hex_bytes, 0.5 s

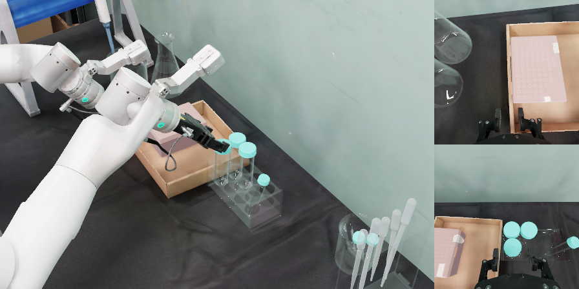R -8 883 986, 58 71 40, 58 -1 -81, 49. L -188 991 1150, 49 82 30, 52 1 -86, 29. Camera 1035, 0 67 74, 100 0 0

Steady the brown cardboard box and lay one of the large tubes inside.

7BA8189917EE7DE81B48E8007FD8057FF801801997
